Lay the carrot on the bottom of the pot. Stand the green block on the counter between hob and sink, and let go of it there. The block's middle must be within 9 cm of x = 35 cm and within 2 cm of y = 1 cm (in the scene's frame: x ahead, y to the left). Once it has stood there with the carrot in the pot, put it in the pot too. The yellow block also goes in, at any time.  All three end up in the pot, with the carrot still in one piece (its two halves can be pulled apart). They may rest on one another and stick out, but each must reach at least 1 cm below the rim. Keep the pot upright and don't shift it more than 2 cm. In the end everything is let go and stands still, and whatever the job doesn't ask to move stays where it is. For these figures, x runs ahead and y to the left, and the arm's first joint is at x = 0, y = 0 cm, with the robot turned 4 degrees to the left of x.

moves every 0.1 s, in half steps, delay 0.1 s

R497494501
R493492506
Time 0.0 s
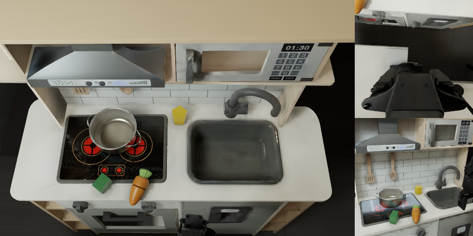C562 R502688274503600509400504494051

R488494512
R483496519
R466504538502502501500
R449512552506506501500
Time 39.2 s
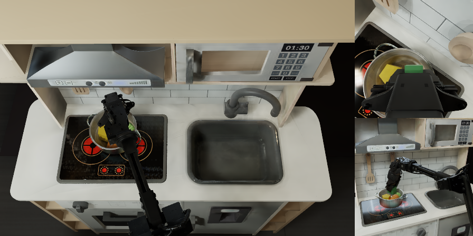C562 R454703353482592536418506442026

R487512499494496499490
R486512496494498499490
R487508494496498500514
R490504493497496501513
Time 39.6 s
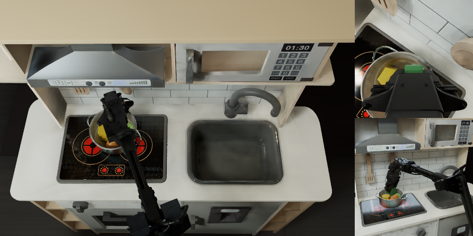C562 R453704354482592534419506442027

R492502494497496501511
R492498494
R492496494
R490498493
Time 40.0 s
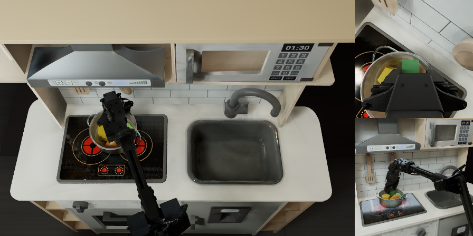C562 R453705354483593534419506442038

R491498496
R494498498
hold
hold
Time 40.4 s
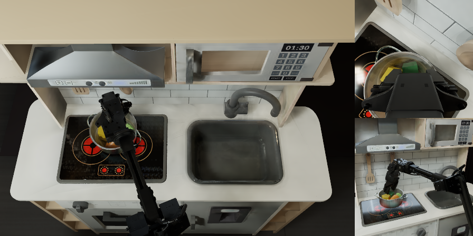C562 R452705354482593533419505441038

hold
hold
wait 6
R511474496509500504500
R519450491517500507500
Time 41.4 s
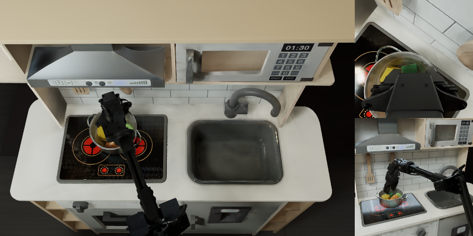C562 R452705353481593533419504441038

R520446489515500505500
R517448486512500503500
R505464463503500499512
R497470442494500498512
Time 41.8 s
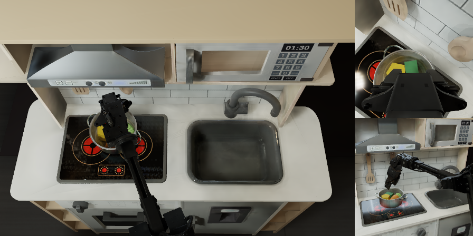C562 R454697350478590539420506441041

R497472446494500498507
R491474441495500496500
R492474433495500496500
R492474433497500497500
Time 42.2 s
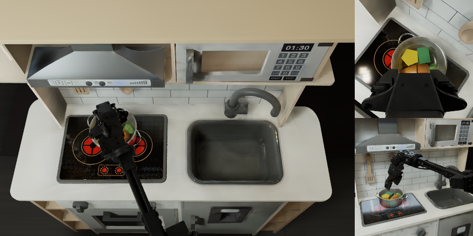C562 R452692337479592533420503440049

R494470434
R493472430499500497500
R494474434
R496476444
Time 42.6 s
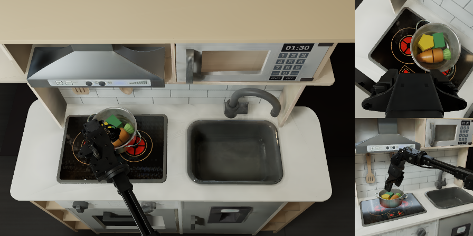C562 R450687325479593531420502441049

R499478458
R500480465
R499484471
R502490481
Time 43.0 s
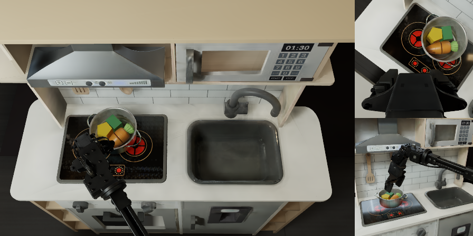C562 R448683317479593531420502440049

R502482481
R502472475
R500478485
R502486494
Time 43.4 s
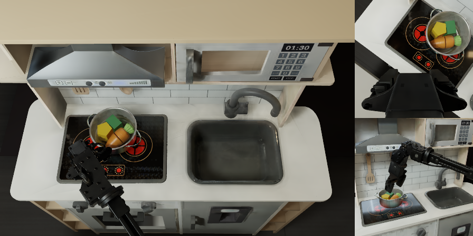C562 R448681312480593530420502440049

R504496502
R506498502
R506498502
R506498502
R504498502
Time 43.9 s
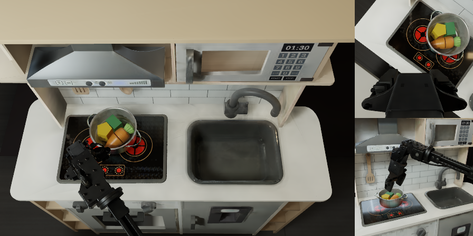C562 R448680312480593531420502440049

hold
hold
hold
hold
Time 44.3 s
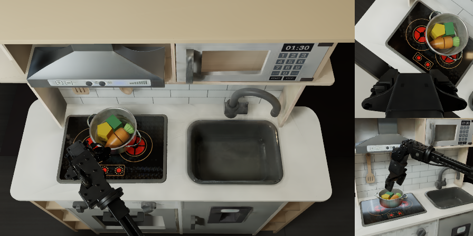C562 R448680312480593531420503440049

hold
hold
hold
hold
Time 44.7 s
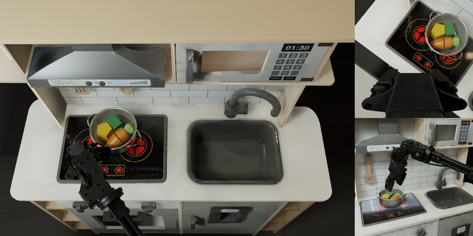C562 R448680312480593531420503440049

hold
hold
hold
hold
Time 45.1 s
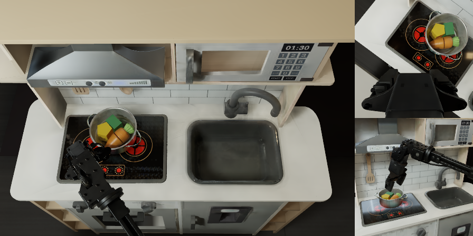C562 R448680312480593531420503440049

done
